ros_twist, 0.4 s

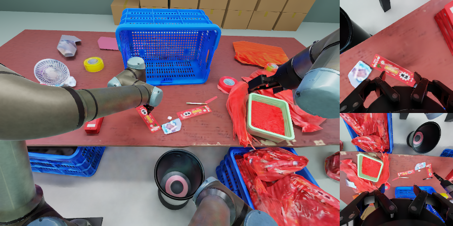R 382 -359 427, 49 2 -87, -4 100 0, 88. L 595 98 84, 0 0 -100, 53 84 0, 88. Camera -15 -14 769, 65 -5 -76, -3 -100 4

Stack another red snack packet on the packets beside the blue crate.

right_twist: {linear: {x: 0.000, y: 0.000, z: 0.000}, angular: {x: 0.00, y: 0.00, z: 0.00}}
right_gripper: {position: 0.088}
left_twist: {linear: {x: 0.045, y: -0.265, z: -0.007}, angular: {x: 0.00, y: 0.02, z: -0.54}}
left_gripper: {position: 0.088}
